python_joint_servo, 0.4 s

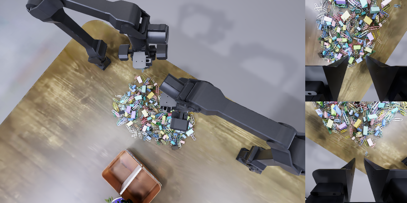R joints 28 71 55 -64 4 83, -85 -187 125, -1 19 -98, 52 -84 -16, 21. L joints -1 106 90 -66 0 -24, 2 26 123, -1 -12 -99, -91 -41 5, 41. Camera 152 7 772, -17 -11 -98, -57 82 0
right.servo_j([0.485, 1.243, 0.960, -1.112, 0.073, 1.452])
right.gripper.move(0.021)
left.servo_j([-0.024, 1.857, 1.563, -1.157, 0.004, -0.412])
left.gripper.move(0.041)

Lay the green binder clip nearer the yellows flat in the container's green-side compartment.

right.servo_j([0.461, 1.361, 0.866, -1.082, -0.012, 1.428])
right.gripper.move(0.020)
left.servo_j([-0.030, 1.989, 1.582, -1.155, 0.010, -0.469])
left.gripper.move(0.042)
